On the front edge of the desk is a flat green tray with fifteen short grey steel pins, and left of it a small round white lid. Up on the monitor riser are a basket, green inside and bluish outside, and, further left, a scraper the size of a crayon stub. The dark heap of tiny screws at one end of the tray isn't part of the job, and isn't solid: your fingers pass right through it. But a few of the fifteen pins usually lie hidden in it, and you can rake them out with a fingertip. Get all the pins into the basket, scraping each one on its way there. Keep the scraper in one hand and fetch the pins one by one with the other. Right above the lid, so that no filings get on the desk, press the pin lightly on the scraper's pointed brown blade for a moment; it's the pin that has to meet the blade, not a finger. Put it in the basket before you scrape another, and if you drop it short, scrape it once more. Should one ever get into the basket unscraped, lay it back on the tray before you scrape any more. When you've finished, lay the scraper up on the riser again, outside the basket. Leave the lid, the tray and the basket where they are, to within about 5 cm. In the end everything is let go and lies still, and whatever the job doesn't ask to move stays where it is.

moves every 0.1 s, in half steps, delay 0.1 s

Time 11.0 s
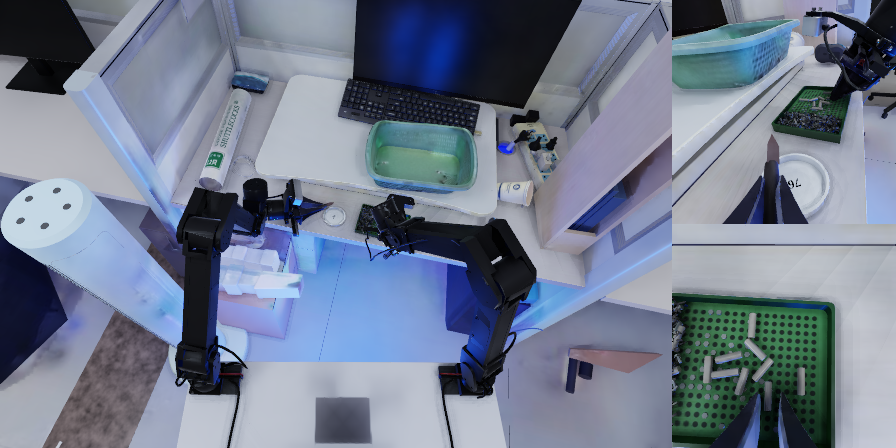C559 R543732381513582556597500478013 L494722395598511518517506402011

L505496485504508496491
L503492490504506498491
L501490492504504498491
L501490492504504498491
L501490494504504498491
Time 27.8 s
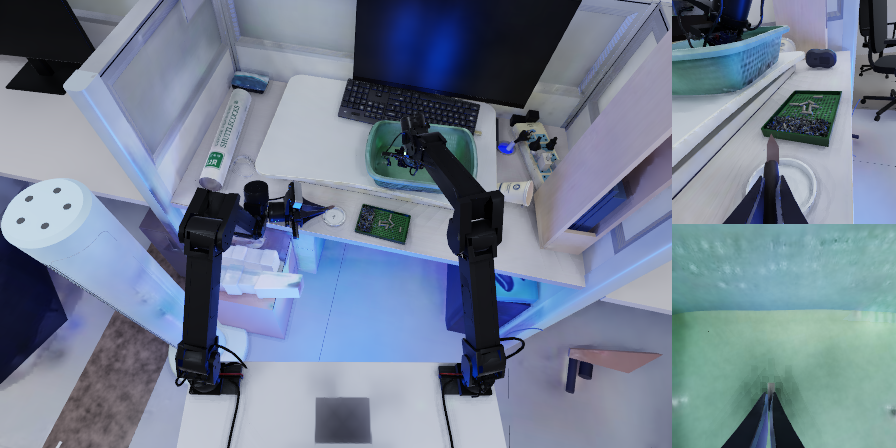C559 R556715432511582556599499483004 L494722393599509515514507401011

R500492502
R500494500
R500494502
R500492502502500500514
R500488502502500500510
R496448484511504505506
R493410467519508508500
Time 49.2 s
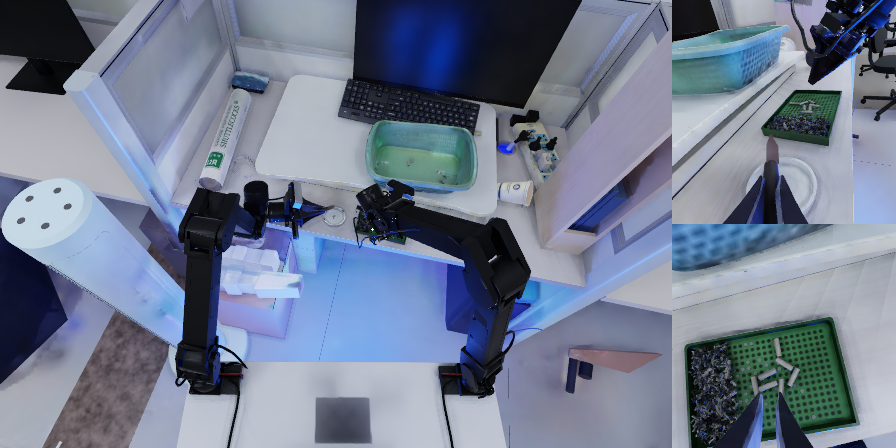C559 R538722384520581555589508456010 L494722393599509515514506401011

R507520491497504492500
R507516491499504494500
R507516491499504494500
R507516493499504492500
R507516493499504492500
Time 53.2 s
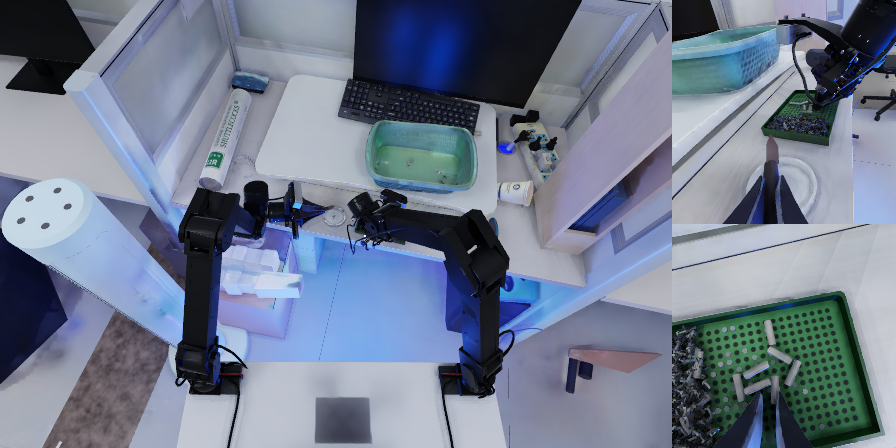C559 R537732384526582550588500453010 L494722393599509515514506401011

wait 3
R494486497502488502500
R483472494504474502500
R481472496506472501500
R480484500504476502500
R481494496502480500500
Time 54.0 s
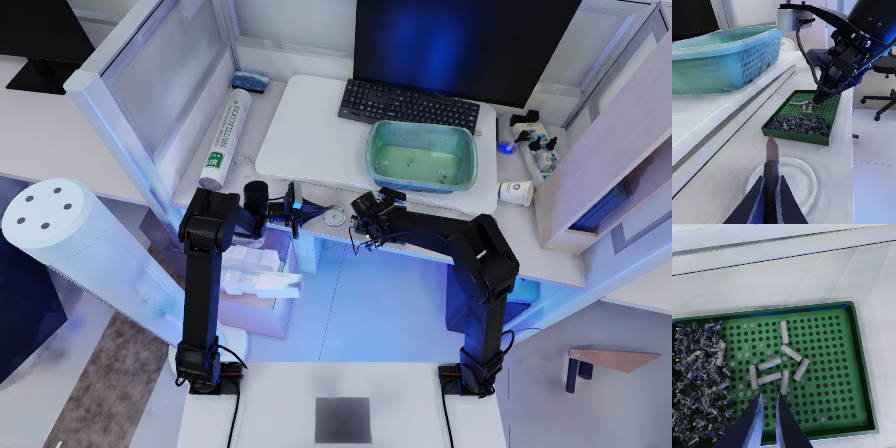C559 R535728384518582555594503466010 L494722393599509515514506401011

R483492496502480500500
R488492497502486500500
R494494499502492500500
hold
hold
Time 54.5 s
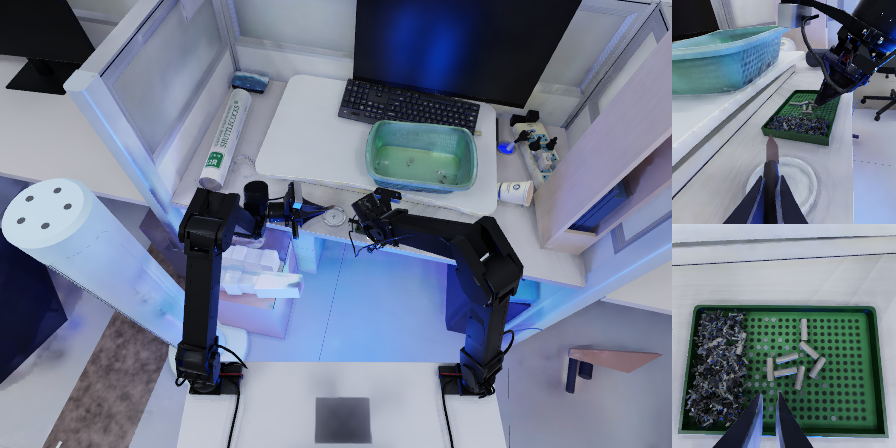C559 R533727383513581557596503474010 L494722393599509515514506401011

hold
hold
hold
hold
hold
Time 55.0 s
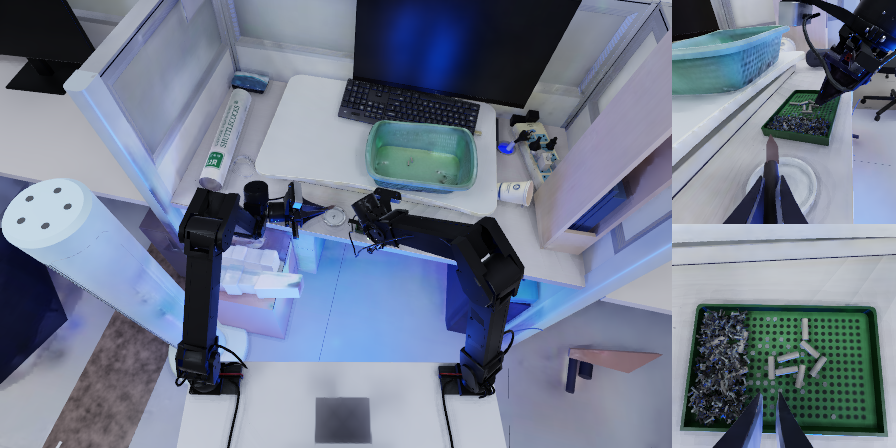C559 R533727383513581557597503474010 L494722393599509515514506401011

R500506502498502500500
R500512504
R503516506496502498500
R505520508
R505520508496502496500
R503518508
R503516506
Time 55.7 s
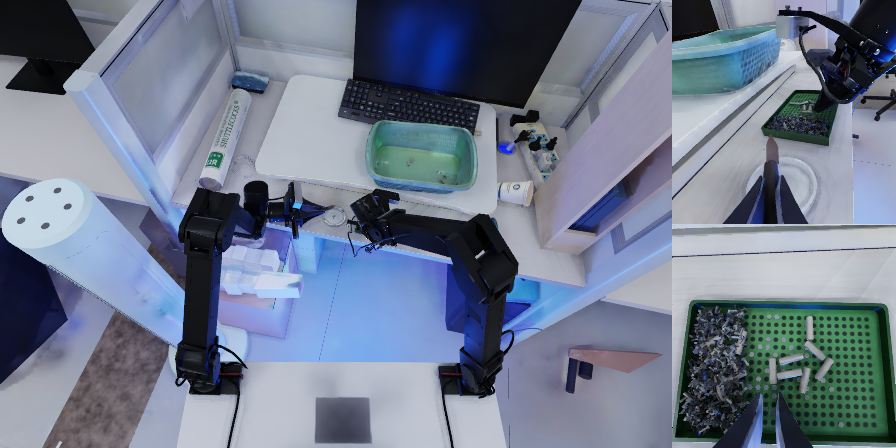C559 R532730384514582555597501474010 L494722393599509515514506401011

R504516504498502496500
R504516502
R504510502
R500500500500500500500
hold
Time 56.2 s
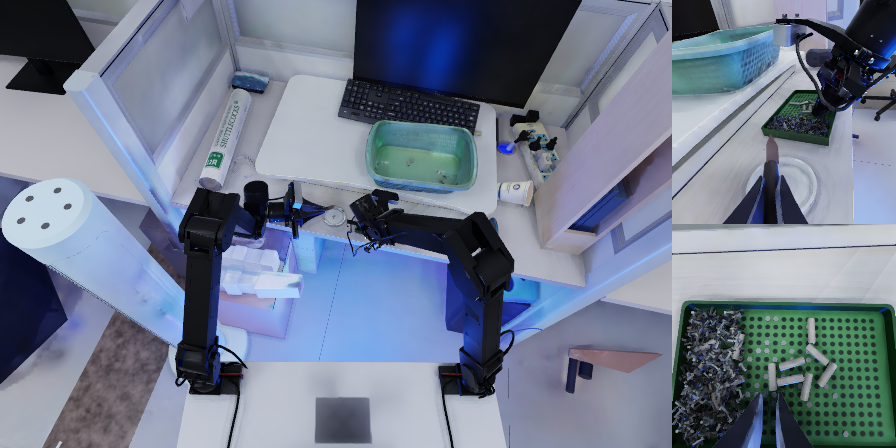C559 R532731385514582555597501474010 L494722393599509515514506401011

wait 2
R503502506
R505500512500504500500
R506500516
R507502513500504500500
R507504507
R504506502
R502504502
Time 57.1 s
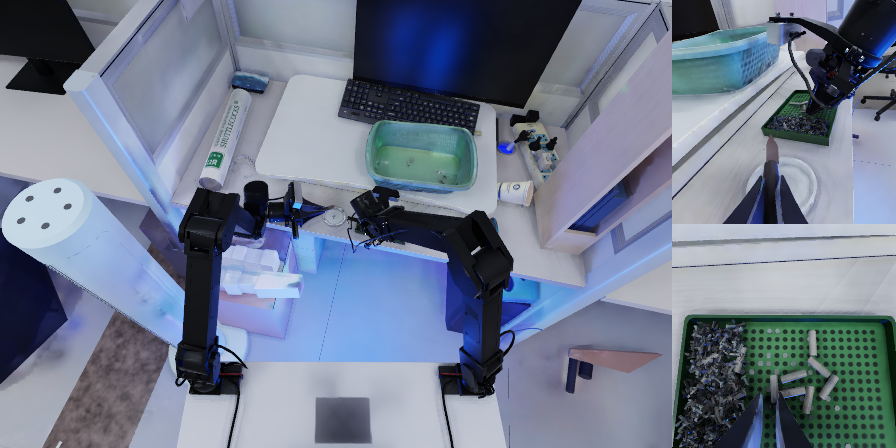C559 R533731387514582556596501473010 L494722394599509515514506401011

R502504502
R502504502
R502504500
R502504500
R502504500
R502504500
R502504500
R502504500
R502504500
hold
R502506500500500500490
R502508500500500500490
R498508500
R496506498
R495486494
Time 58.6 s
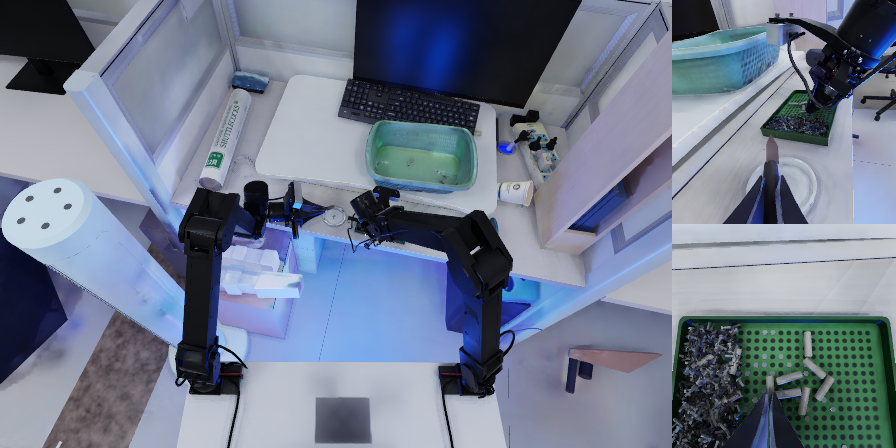C559 R533731387516581556596501472003 L494722394599509515514506401011

R495464488496500500497
R479452490496484502497
R466444499500470504497
R452454503502458504497
R448462503500456502497
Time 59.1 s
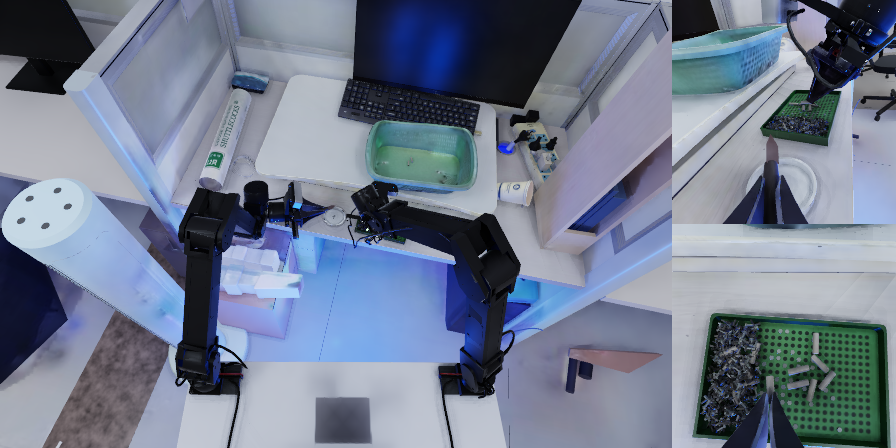C559 R529724386507583555599501485003 L494722394599509515514506401011

R446468505500454500497
R444468506502454500497
R444472504502454498497
R440474504502454498497
R440478504502456498497
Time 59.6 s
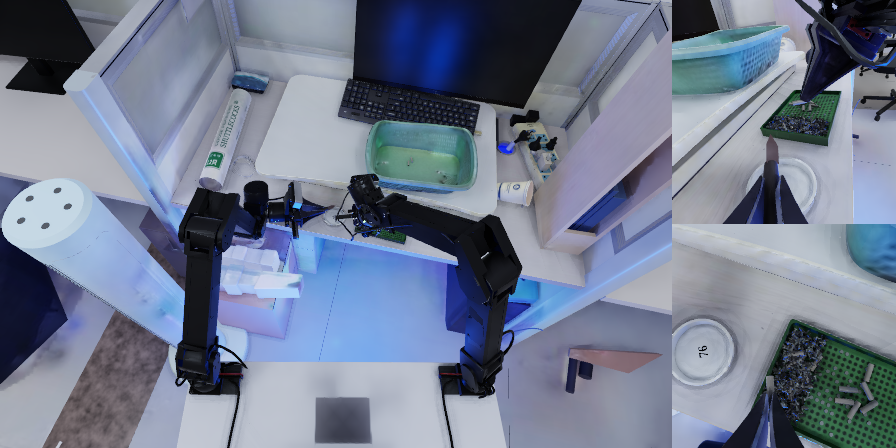C559 R517719388489583554598501519003 L494722394599509515514506401011

R446480502502460498497
R458484500502470500497
R464486500502476500497
R468486499502480500497
R470486499502484502497
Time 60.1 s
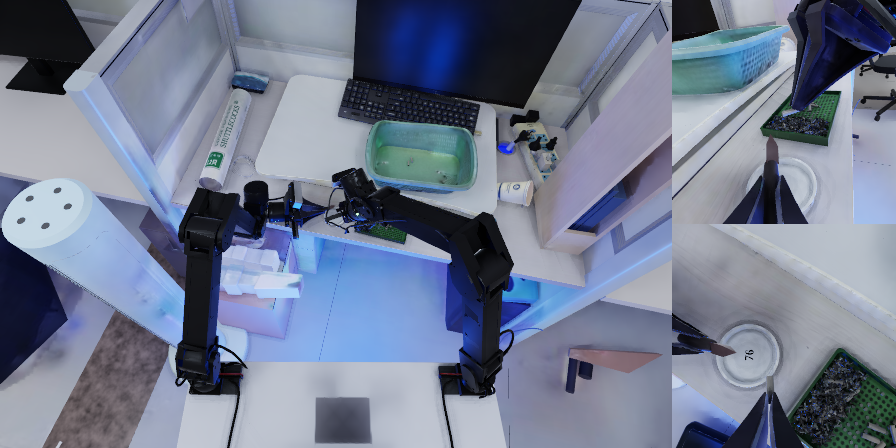C559 R509717389478583551592499540003 L494722394599509515514506401011

R474486499502486502497
R476488500502488502497
R476488500502488502497
R478488498502490502497
R478488498500490502497
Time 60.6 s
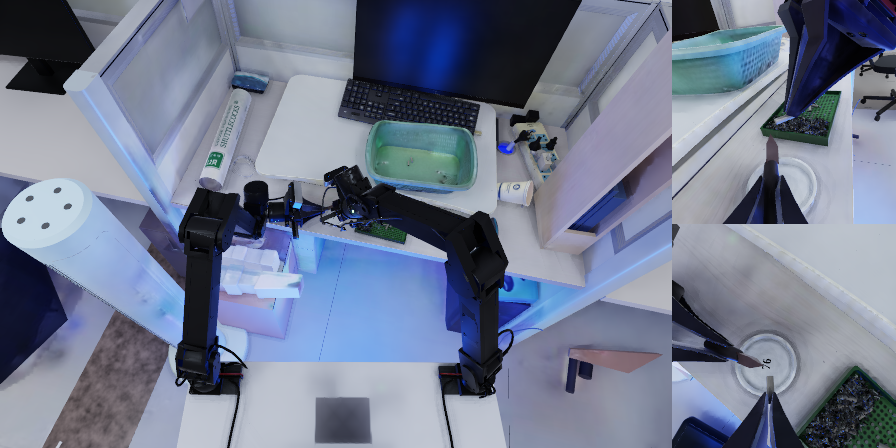C559 R505716390475583550588498547003 L494722394599509515514507401011

R482488498500492502497
R488490497500494502497
R492492497
R492492497
R492490497
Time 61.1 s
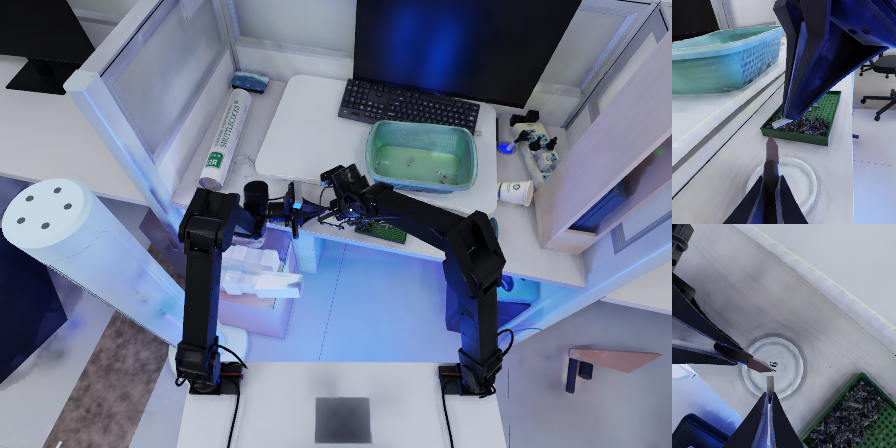C559 R503715390473583549587498550003 L494722394599509515514507401011

R492490497
R492490497
R492490499
R492490499
R494492499
R496494498
R496494498
R496494498
R496494498
R496494498
R496494498
R496494500
R498494500
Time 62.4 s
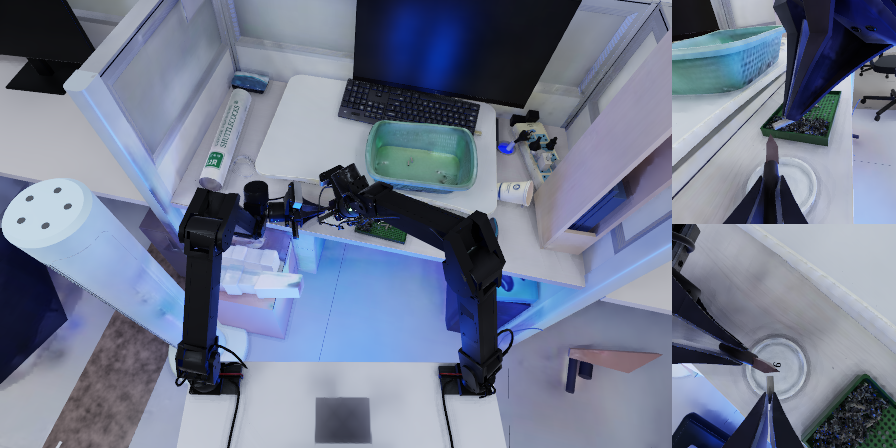C559 R503715390472583549586499550003 L494722394599509515514507401011

R500496500
R500496500
R500496502
R500496500
R500496500
R500496502
R500496502
R500496500
R496498504
R493500511
R489504513
R491510511
R495510507
R498512504
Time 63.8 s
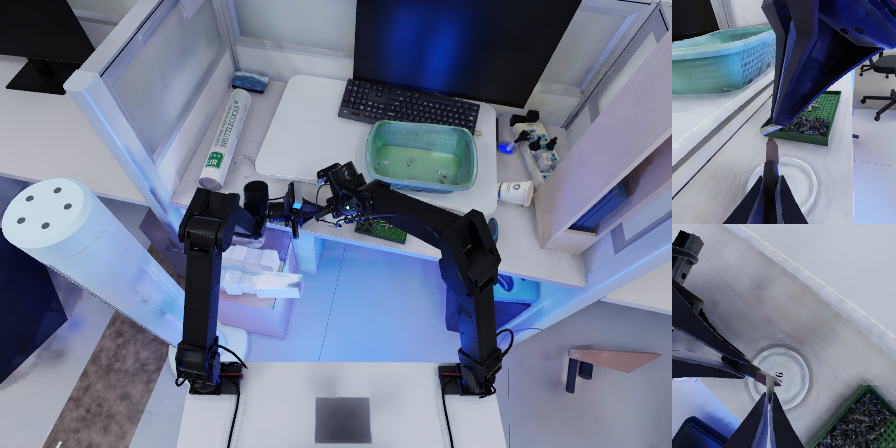C559 R501715392472582550586499550003 L494722394599509515514507401011

R500516500
R500518500
R500516500
R502518500
R500500500
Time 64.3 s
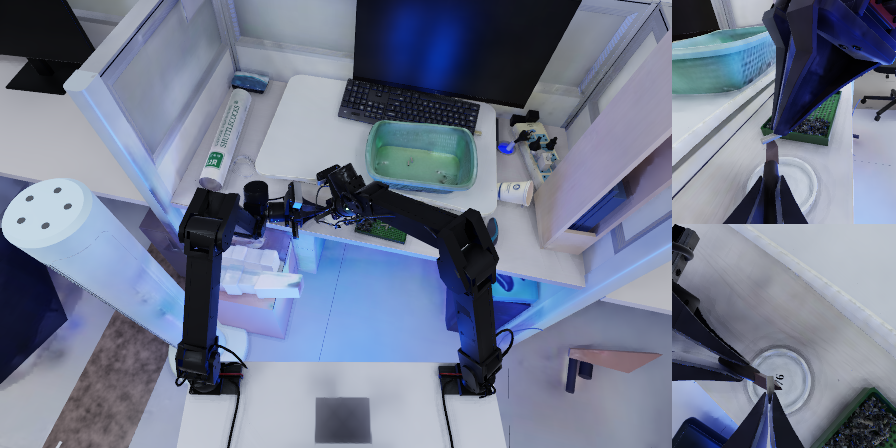C559 R500717392472582550586499550003 L494722394598509515515506401011

R500500500500500500497
hold
hold
hold
R500508498
R502514498
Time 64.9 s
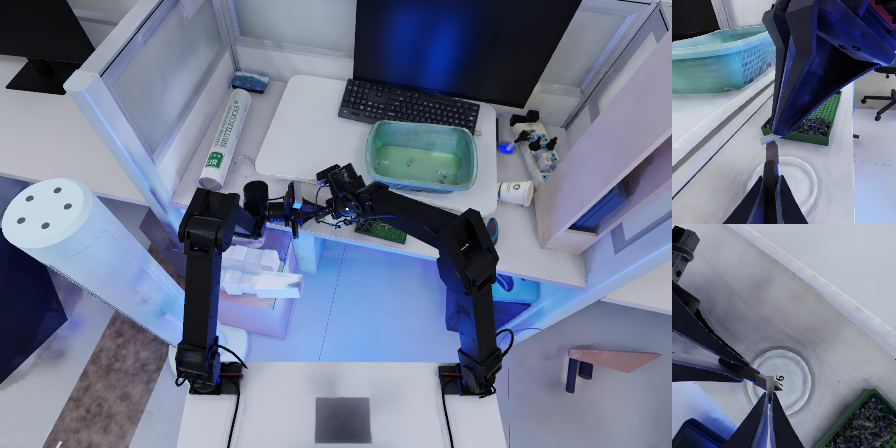C559 R500717392471581550586499550003 L494722394598509515515506401011

R502512496
R504512496 L502498496
R504510496 L502496496
R504508496 L502496496
R525472506500504502497 L502496496
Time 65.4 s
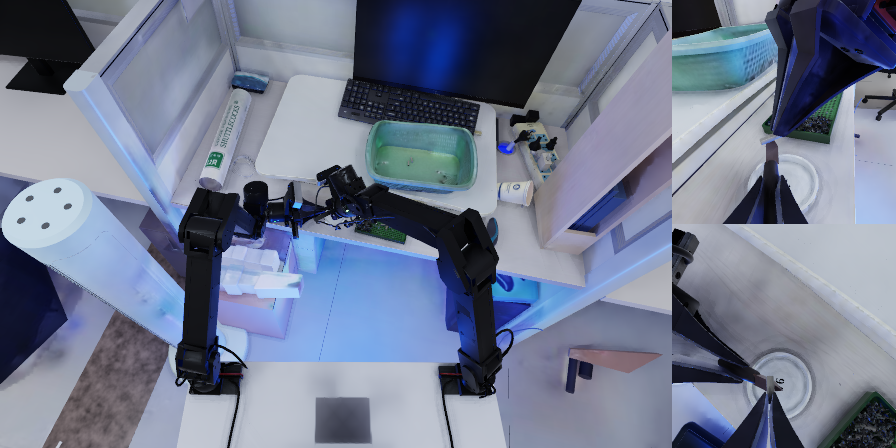C559 R500717392471581551586499550003 L494723394598509516515506401011

R546438517504510504497 L502496496
R560410532509514507497
R565402544513516507497 L498502504
R567410547513518507497 L498502504
R572418551511518507497 L498502504
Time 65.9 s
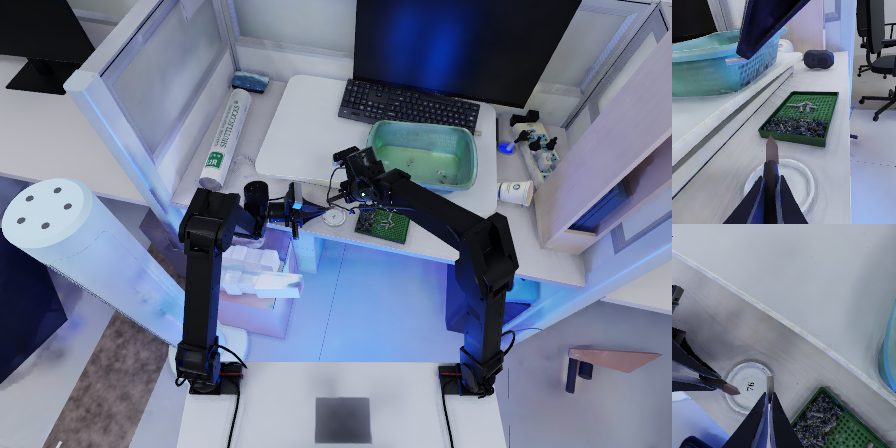C559 R512700400472576559591501542003 L494722393599508514513507401011

R568444551506518503497 L498502504
R561464550502518502497 L498502504
R559480548500516500497 L498502504
R559500548498516498497
R559512550496516498497
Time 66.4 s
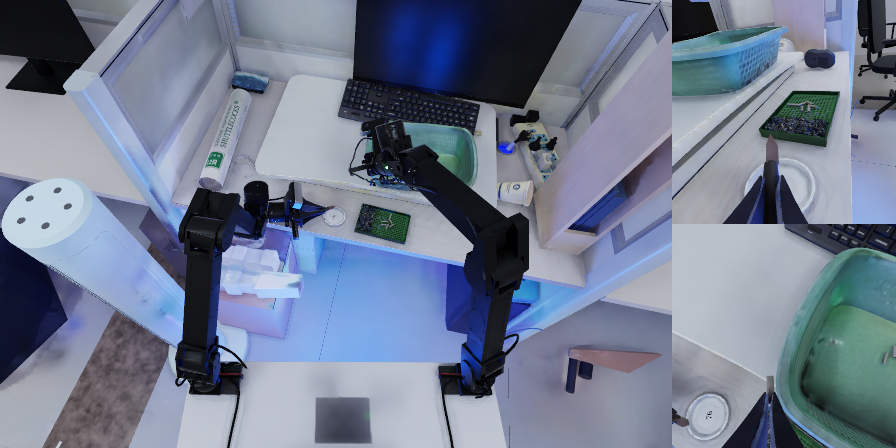C559 R527691412479573566596501529003 L494722393599508514514507401011

R557518550496516498497
R559524550496514498497
R555528549494514499497
R555530549494514499497
R553540543492512499497
